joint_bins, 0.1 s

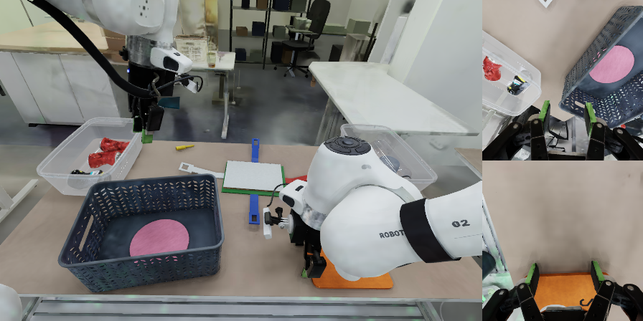R joints 36 -21 12 -166 7 144 -46, 233 -161 6, 0 0 -100, 100 0 0, 76. L joints 10 -13 -34 -114 2 92 30, 414 242 240, -17 20 -96, -77 -64 0, 48. Camera -82 23 555, 79 -4 -61, -1 -100 5

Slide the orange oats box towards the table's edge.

125 125 124 125 126 128 123 231 128 128 128 128 128 128 128 147
